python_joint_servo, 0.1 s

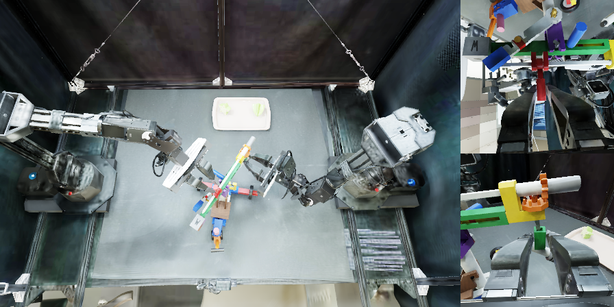R joints 22 11 57 59 -79 -18, 34 -75 160, 56 83 0, 83 -56 -1, 16. L joints -1 -8 21 -32 40 -129, -86 21 252, -36 -62 -70, 83 -56 7, 12. Camera -319 -5 974, 41 -2 -91, -2 -100 2
right.servo_j([0.382, 0.187, 0.992, 1.025, -1.372, -0.309])
right.gripper.move(0.016)
left.servo_j([-0.012, -0.133, 0.360, -0.552, 0.697, -2.243])
left.gripper.move(0.012)

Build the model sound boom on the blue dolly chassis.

right.servo_j([0.386, 0.181, 0.986, 1.030, -1.369, -0.317])
right.gripper.move(0.000)
left.gripper.move(0.000)
